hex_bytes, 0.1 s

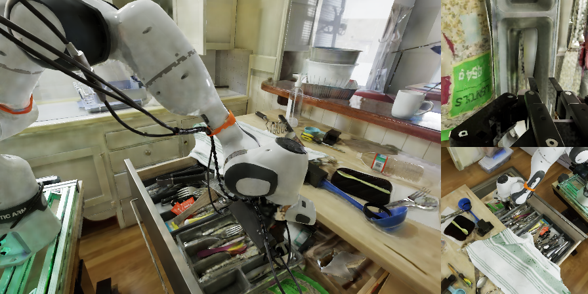R 145 536 405, -3 100 1, -45 -2 89, 19. Camera 417, 2 45 89, 100 -4 0

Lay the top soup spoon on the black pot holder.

800800800800800800C96
